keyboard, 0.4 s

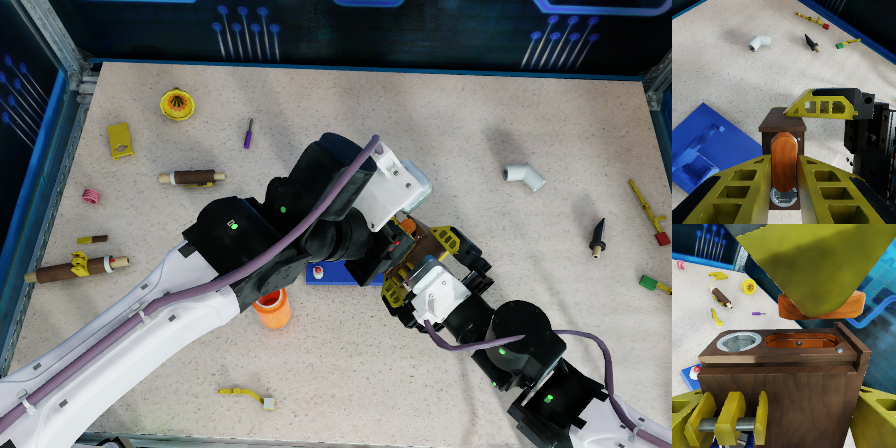R 105 632 250, -55 18 82, 67 -50 56, 76. L 76 569 256, 66 68 31, 55 -17 -82, 15. Camera 826, 1 90 43, 100 -1 0

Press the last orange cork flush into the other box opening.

R> x41 L> f1 s1 x15
